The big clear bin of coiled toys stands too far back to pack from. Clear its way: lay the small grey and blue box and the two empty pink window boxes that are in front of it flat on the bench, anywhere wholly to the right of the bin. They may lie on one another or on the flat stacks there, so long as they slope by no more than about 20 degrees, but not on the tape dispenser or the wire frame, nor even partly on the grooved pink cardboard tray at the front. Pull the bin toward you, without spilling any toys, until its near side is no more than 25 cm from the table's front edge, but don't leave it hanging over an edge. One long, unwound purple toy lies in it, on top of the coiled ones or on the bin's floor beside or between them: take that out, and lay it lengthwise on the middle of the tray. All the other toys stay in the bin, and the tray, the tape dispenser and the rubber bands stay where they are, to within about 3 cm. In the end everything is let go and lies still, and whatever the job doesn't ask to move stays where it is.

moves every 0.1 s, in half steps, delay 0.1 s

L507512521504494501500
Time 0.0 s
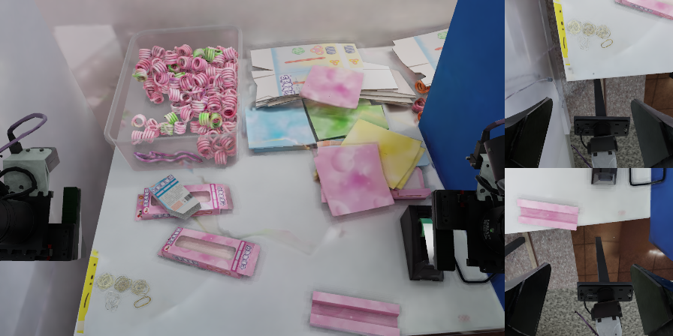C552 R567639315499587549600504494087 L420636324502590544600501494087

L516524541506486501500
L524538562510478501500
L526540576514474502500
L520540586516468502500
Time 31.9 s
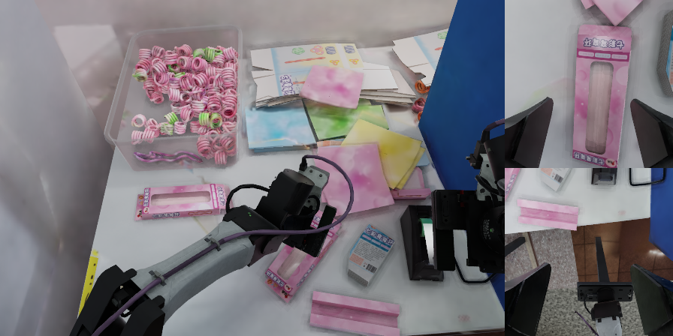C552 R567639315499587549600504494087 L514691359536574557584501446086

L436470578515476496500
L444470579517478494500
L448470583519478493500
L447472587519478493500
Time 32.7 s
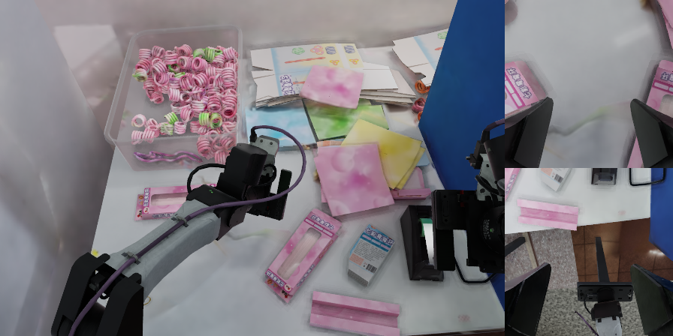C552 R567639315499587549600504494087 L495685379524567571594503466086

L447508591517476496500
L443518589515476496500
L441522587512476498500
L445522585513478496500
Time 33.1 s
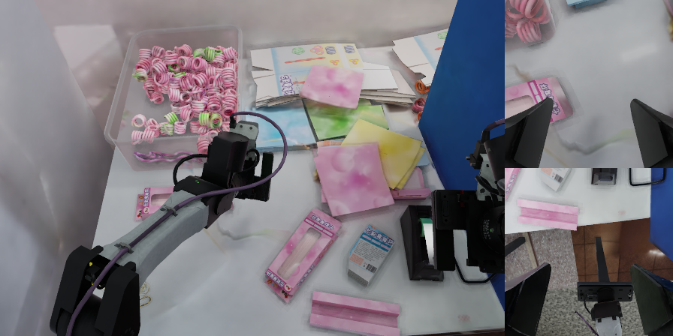C552 R567639315499587549600504494087 L486685390517562577597503475086

L462518569510482497500
L469528560510482497500
L474536553510482497500
L477542551511482495500
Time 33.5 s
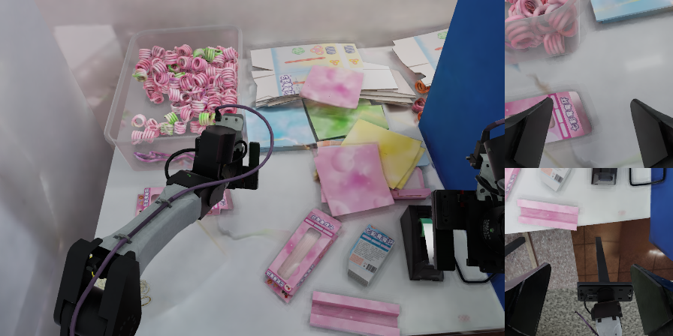C552 R567639315499587549600504494087 L481686397512559580598503482086

L473542549510482497500
L476540543508484497500
L481540538508488497500
L483540534506490499500
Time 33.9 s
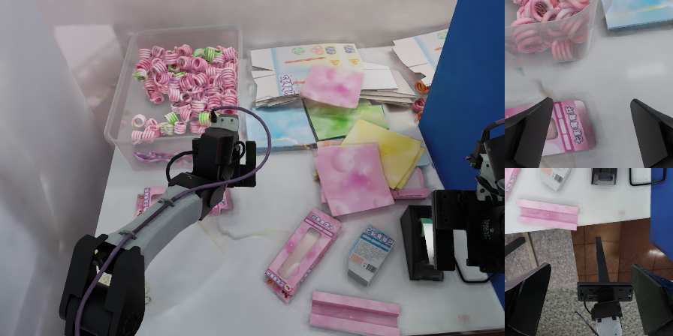C552 R567639315499587549600504494087 L479688401509556582599503488086

L486544530504490499500
L482550528504490501500
L482552528502490500500
L484546526502492500500
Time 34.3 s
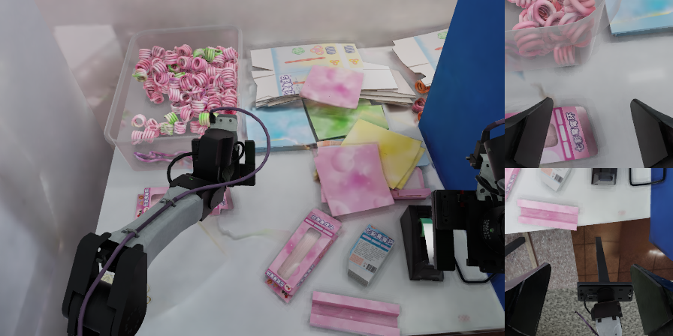C552 R567639315499587549600504494087 L478690403508555583599502489086

L485542522502492500500
L487536520502492500500
L487534518502494498500
L488534516500494500500
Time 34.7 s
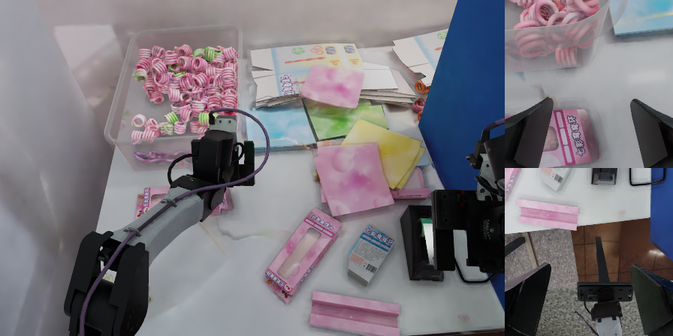C552 R567639315499587549600504494087 L477691403507554584599502490086

L488536516
L490534513
L495520509
L501496508
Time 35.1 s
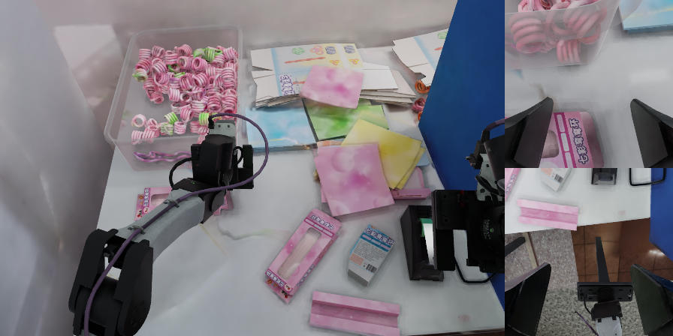C552 R567639315499587549600504494087 L476698404504557582600503492086

L503480510507500497500
L503480508507500497500
L501486504
L500492500
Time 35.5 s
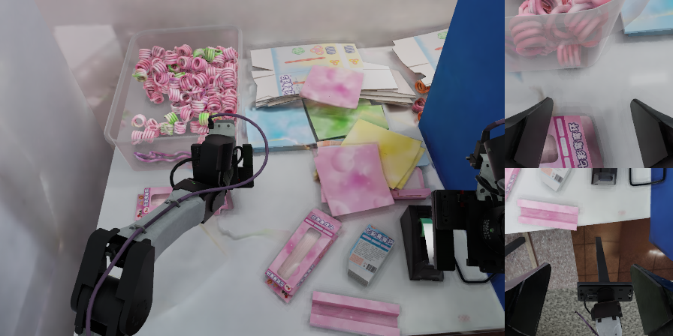C552 R567639315499587549600504494087 L476696405505554584600502493086

L500494498
L500494498
L500496498
L500496498
L500496498
L500496498
L500496498
L500496498
L500496498
L500496498
L500496498
L500496498
hold
L501508506
L502518512
L503528519
L504538527
L504554531
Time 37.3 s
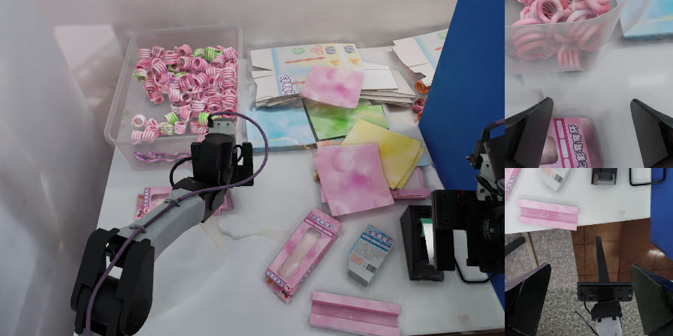C552 R567639315499587549600504494087 L476694407505552585600501493086

L502574529
L503582521492500503500
L503576519493500503500
L504558515
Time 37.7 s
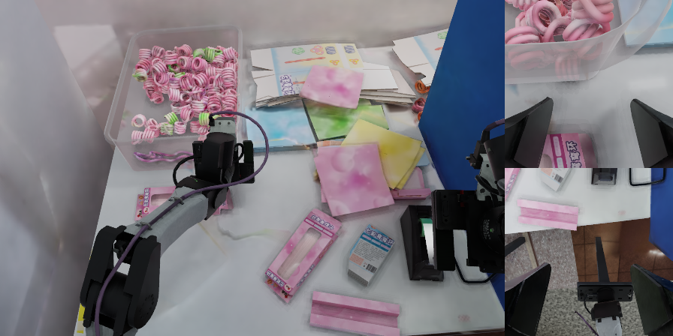C552 R567639315499587549600504494087 L476700411504553585600502494086

L503546508
L501550496493500503500
L496560487490500503500
L494566473487498504500
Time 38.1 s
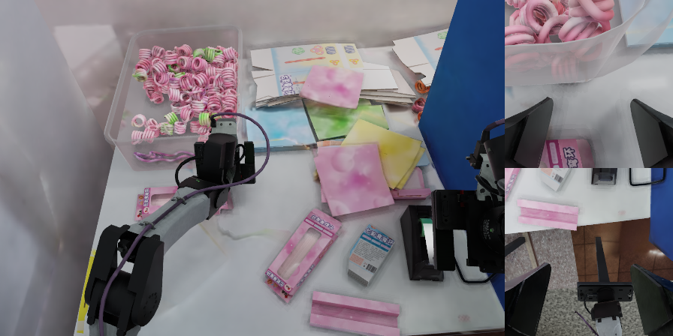C552 R567639315499587549600504494087 L477701411504553585600502494086

L494574459483498504500
L493568447479496505500
L496542445481496503500
L495534437477492503500
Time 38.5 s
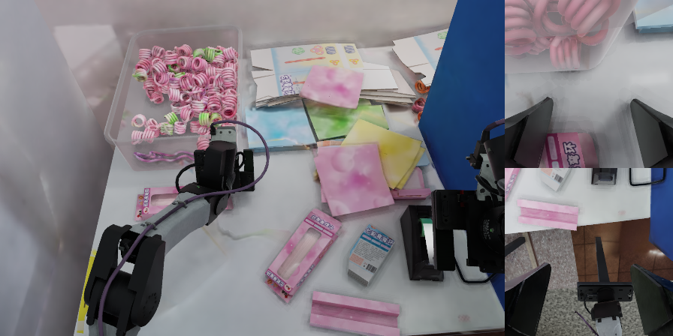C552 R567639315499587549600504494087 L475706408503555583600502495086

L492532430475492505500
L494532428473490504500
L497530425471490506500
L499530423471490506500
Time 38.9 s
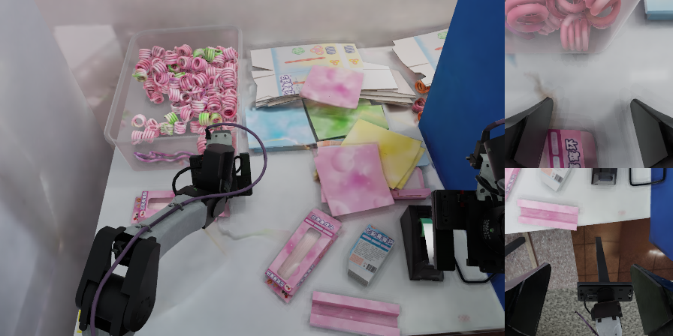C552 R567639315499587549600504494087 L474705403500560580600500500086

L497528423471488506500
L493528422469486504500
L491526424469484504500
L489526424469482504500
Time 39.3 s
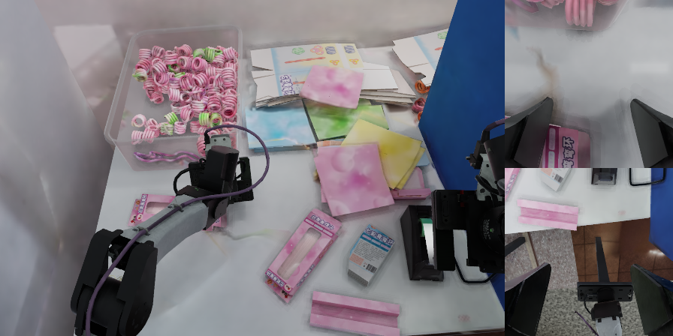C552 R567639315499587549600504494087 L473704397496566575600499506086

L487524421469482504500
L487524419467482503500
L485524419467480503500
L483524419467478503500
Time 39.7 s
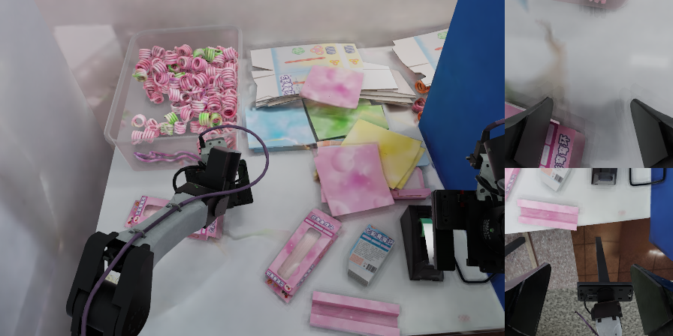C552 R567639315499587549600504494087 L472704391491572569599498515086

L483522421467478503500
L483518423467476503500
L482510429469476502500
L486498443477480503500
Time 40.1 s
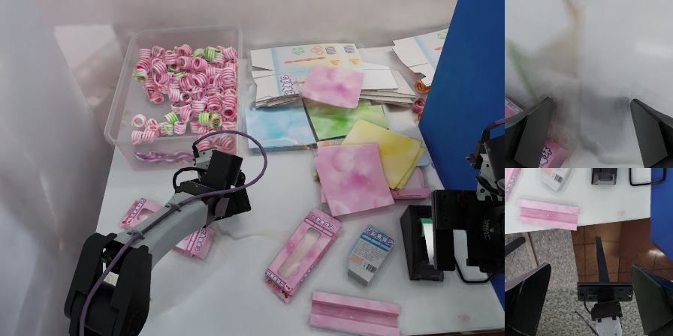C552 R567639315499587549600504494087 L469707384485580558596499527086

L490494454484486502500
L493470467487492504500
L497448477491498505500
L495430479493500507500
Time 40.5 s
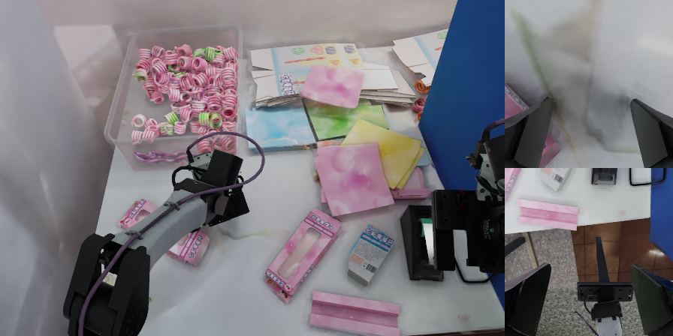C552 R567639315499587549600504494087 L468706382483583553595499532086

L491422475495500507500
L477440460497486510500
L465464449498472512500
L454486439500460514500
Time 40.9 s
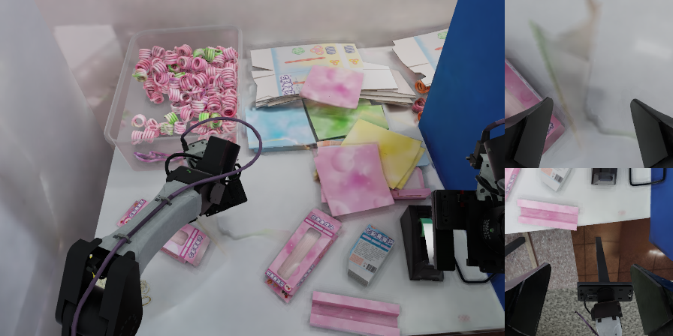C552 R567639315499587549600504494087 L467694382481580556593496537086

L448508428500456516500
L459516436496466516500
L460514442496468516500
L463508450498470514500
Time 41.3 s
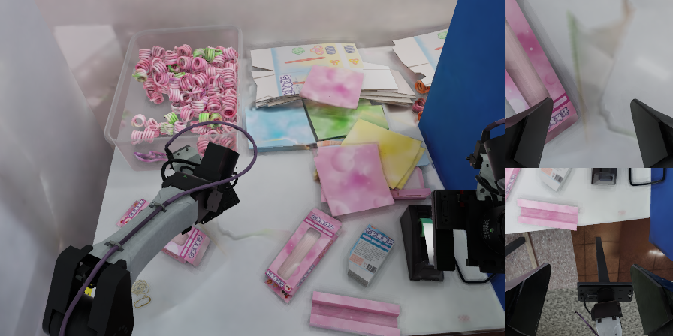C552 R567639315499587549600504494087 L462694378470578555585497552086

L461506446496470516500
L467506449494476515500
L471506451494480515500
L473508450494484515500
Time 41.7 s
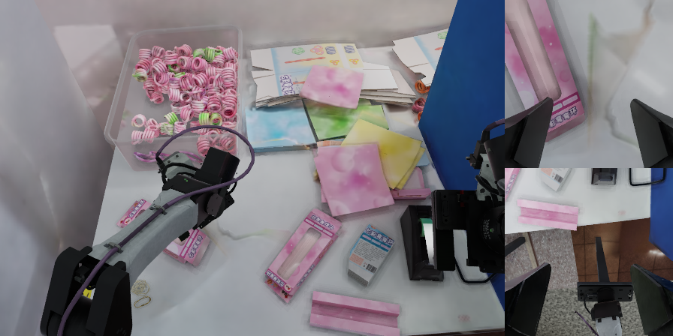C552 R567639315499587549600504494087 L458694376461575552577496564086

L471508449492484515500
L473506452492484513500
L472504454492484513500
L476506454490488515500
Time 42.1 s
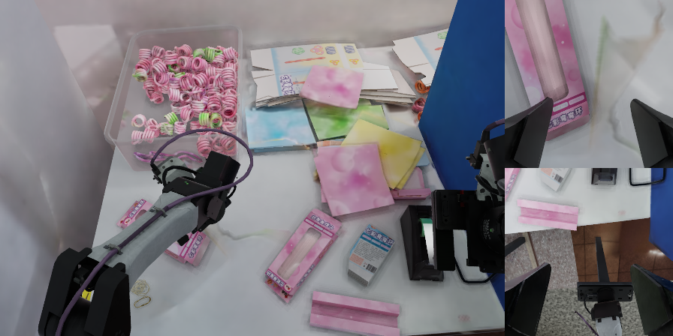C552 R567639315499587549600504494087 L455693374456574551571494570086

L478506456490492515500
L484506459488496514500
L485506462488500514500
L487506462486500514500
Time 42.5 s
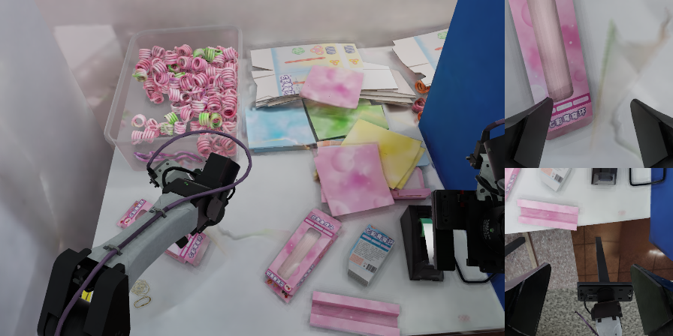C552 R567639315499587549600504494087 L454693374454573550569494572086

L487506464486502514500
L488506468488502510500
L489506476491500509500
L490502484493500505500
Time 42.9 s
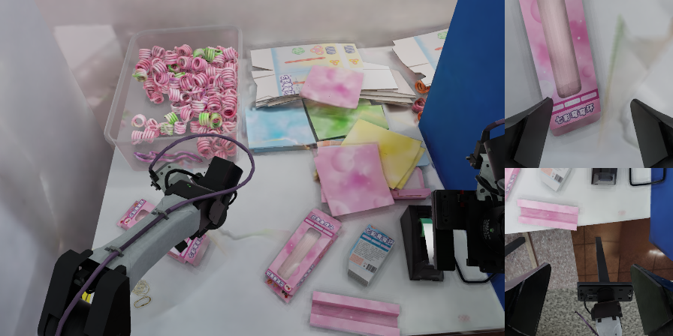C552 R567639315499587549600504494087 L453694370451573547569500572086

L495502493
hold
hold
hold
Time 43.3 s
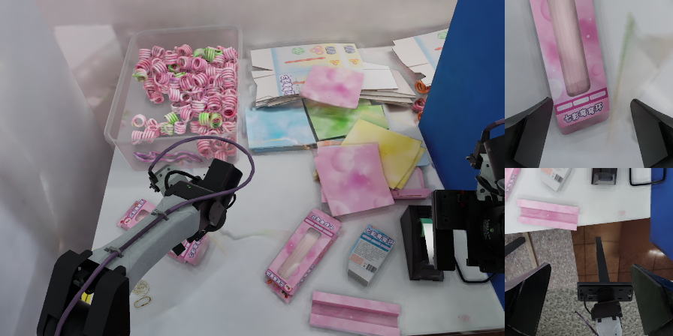C552 R567639315499587549600504494087 L452695369450573546569502572086

hold
L486484512491498507500
L473466522484494514500
L465470531479492517500
L460504523473492520500
L452542499464492523500
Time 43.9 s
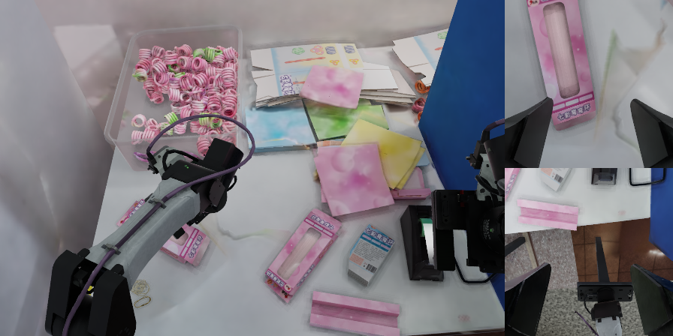C552 R567639315499587549600504494087 L453684374448572546568502573086

L455552490465494521500
L467548491473496516500
L474540496480498511500
L480542501487498508500
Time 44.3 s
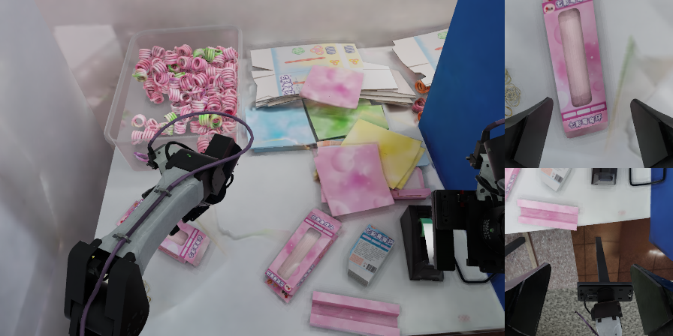C552 R567639315499587549600504494087 L448688374441572536565516574086

L481546505489498507500
L483544506489498507500
L483542506489498507500
L485542504489500507500
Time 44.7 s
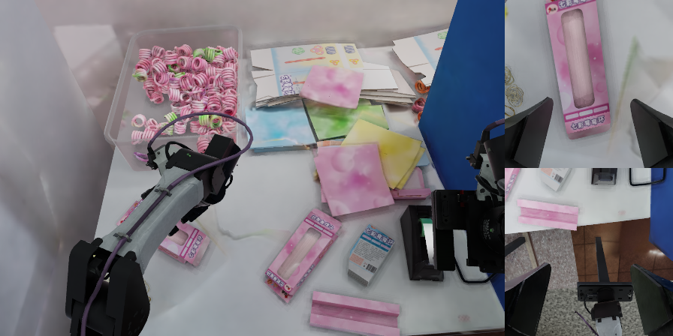C552 R567639315499587549600504494087 L448689374441572535565517574086

L485538504491500505500
L485536504491500505500
L485536504491498505500
L487534504491498505500
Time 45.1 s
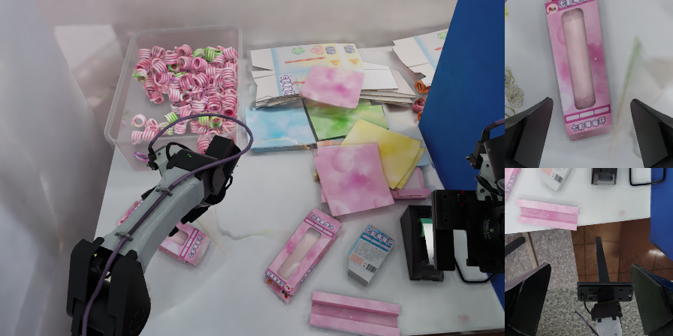C552 R567639315499587549600504494087 L447690374440572534565518574086

L493526505493500503500
L499506504
L503488507
L505486507
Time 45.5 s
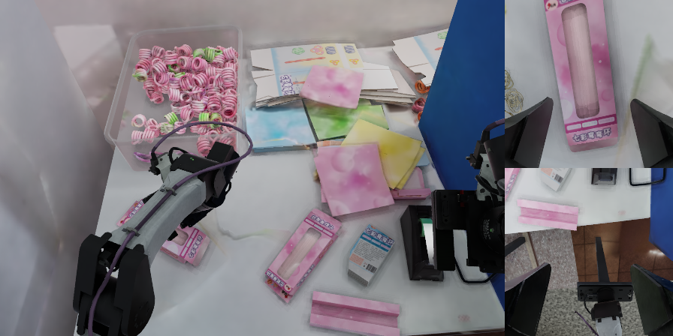C552 R567639315499587549600504494087 L445696374438572531564524573086

L503488505
L502492500
L502494498
L502494498
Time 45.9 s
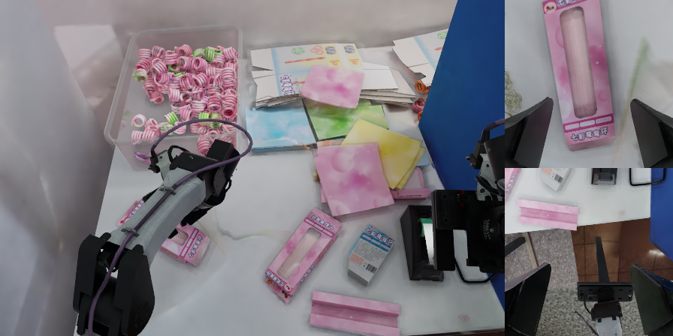C552 R567639315499587549600504494087 L446695375439572531564523573086

L502494498
L500494500
L502496498
L500496498
L500496498
L500496500
L500496500
L500496500
L500496500
L500496500
L496506497
L495516495498500500500
L493526495496500501500
L496532499496500501500
L496538499494500501500
L494548499492500503500
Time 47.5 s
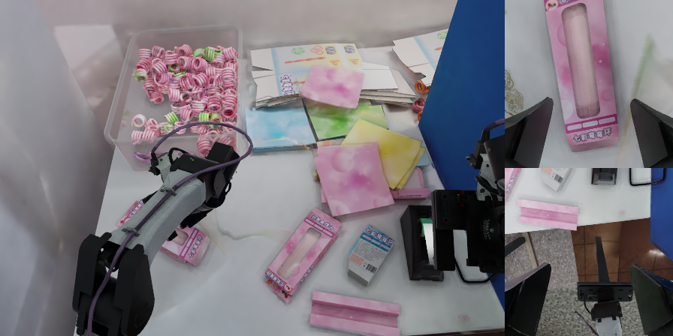C552 R567639315499587549600504494087 L445697374438572530564524573086

L494554497489500505500
L495558495489500505500
L493558495489500505500
L493556493489500505500
L489556490489500505500
L490554488492500503500
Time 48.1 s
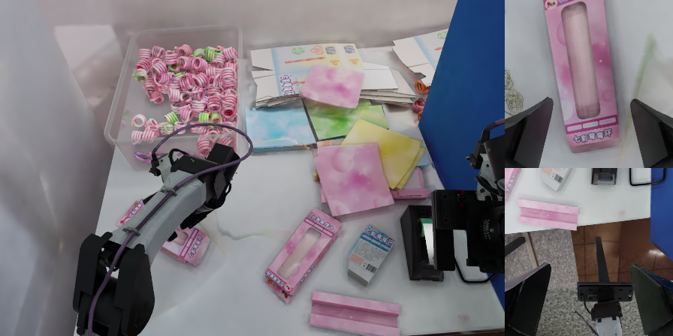C552 R567639315499587549600504494087 L445698373438573530564525573086

L488552484494496501500
L488544484500492500500
L490534488511488495500
L493526491520484491500
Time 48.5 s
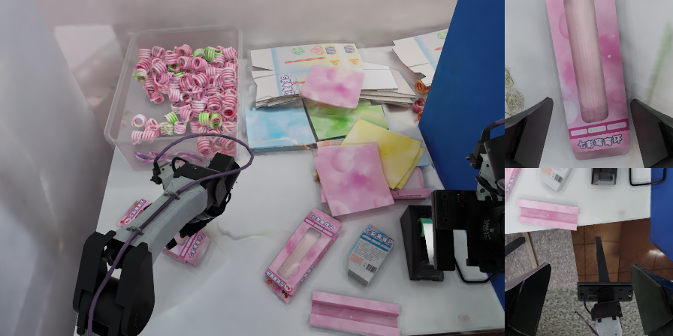C552 R567639315499587549600504494087 L444705369436573526563529572086

L495514493528480486500
L498508500533480482500
L500512502535480481500
L501514506535482481500
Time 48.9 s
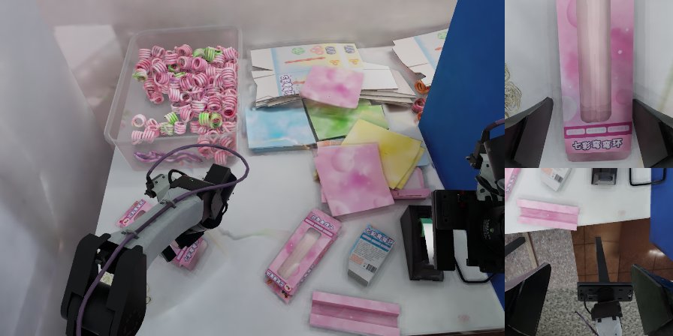C552 R567639315499587549600504494087 L442705366438573529559519579086

L503516510531486480500
L502514512527490482500
L504512515520492485500
L506510515516494486500
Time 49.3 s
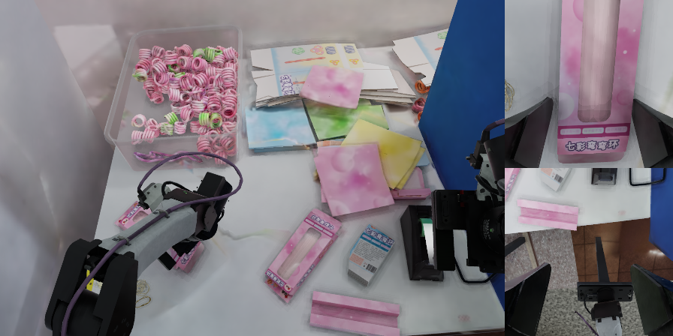C552 R567639315499587549600504494087 L441706365440572534556509582086

L506508515512494490500
L505508509507496491500
L503506507505496491494
L503508505505496491494
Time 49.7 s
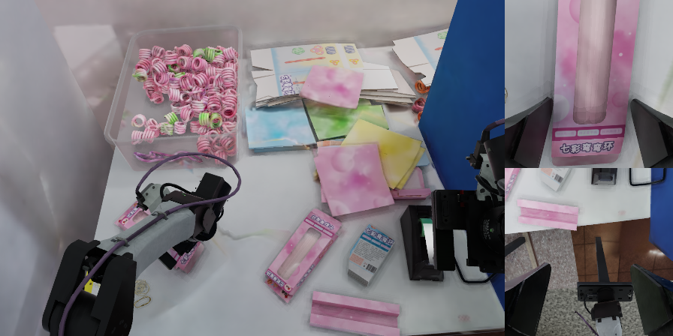C552 R567639315499587549600504494087 L441706366440572535556506583086

L504508503503496492488
L504506501503498494488
L504506501501498496488
L504506501501500496494
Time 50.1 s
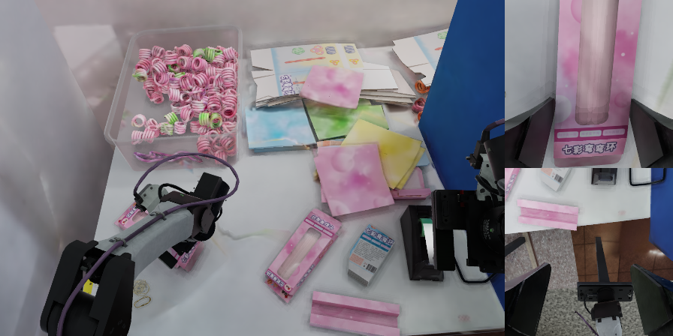C552 R567639315499587549600504494087 L441706367441572536555503584081

L504506501501500496494
L504506501501500496494
L504506501498500498504
L504506501
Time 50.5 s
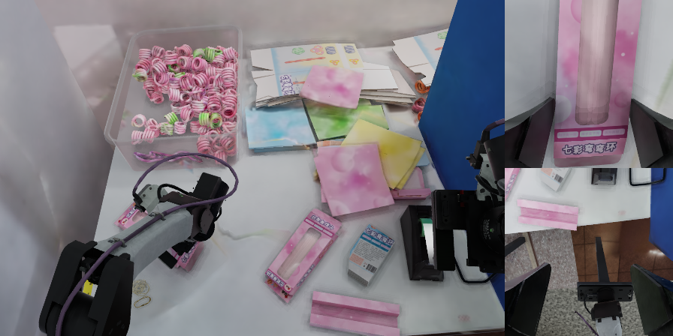C552 R567639315499587549600504494087 L441706367441573536554502584081

L504506501
L504506501
L504506501
L502506500
L502506500
L502504500
L502504500
L502504500
L502504500
L500504498
L500506498
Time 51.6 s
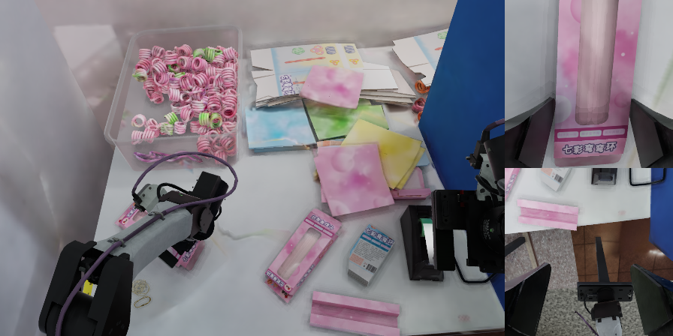C552 R567639315499587549600504494087 L442706367442573536554501584081

L500506498
L500506498
L498506498
L498504498
L498504498
L498506498
L498504498
L500480498
L502456498500504502500
L511430506500514502500
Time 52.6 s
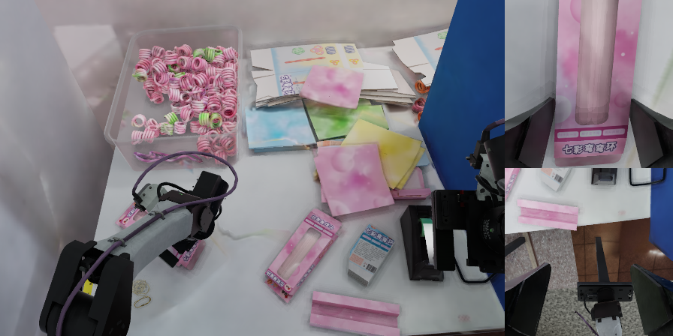C552 R567639315499587549600504494087 L442706368443574536554501584081

L516408504499522504500
L530394504499532506500
L544384504501538506500
L563386499505540507500
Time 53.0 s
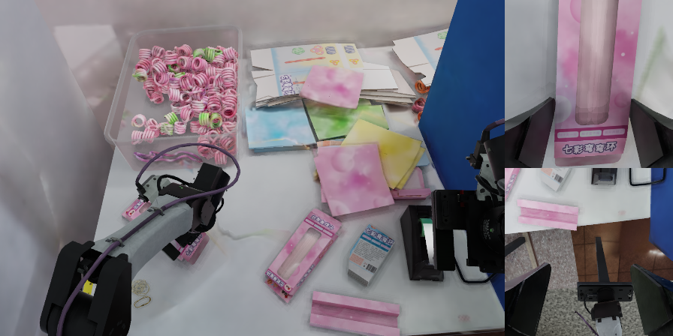C552 R567639315499587549600504494087 L447700370448576540563502578081

L573396498507540505500
L576416493505536507500
L578430491505534505500
L576438493505532505500
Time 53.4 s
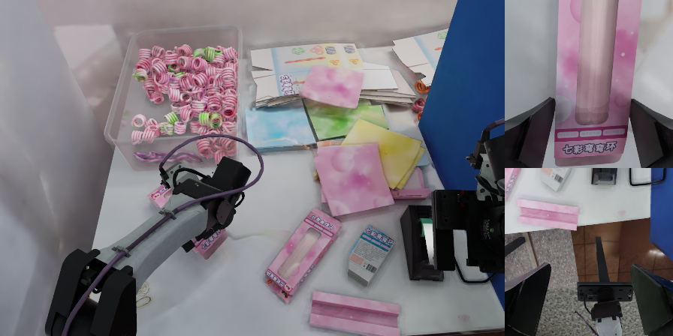C552 R567639315499587549600504494087 L462693369457576550576501564081

L576450493505532507500
L577456497505530507500
L579464499505528507500
L579476501503528507500
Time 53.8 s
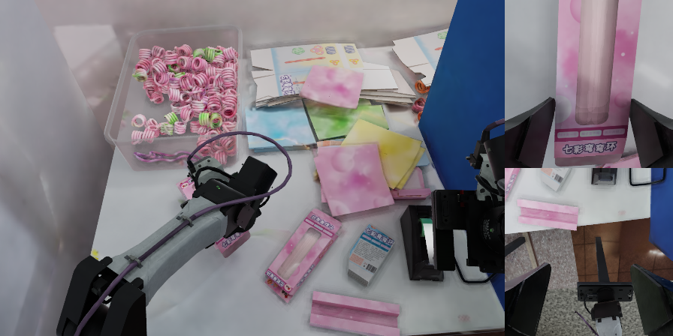C552 R567639315499587549600504494087 L477689368466575557585499552081

L576482503501530508500
L575482511501532508500
L574478521501534508500
L568476534503540508500
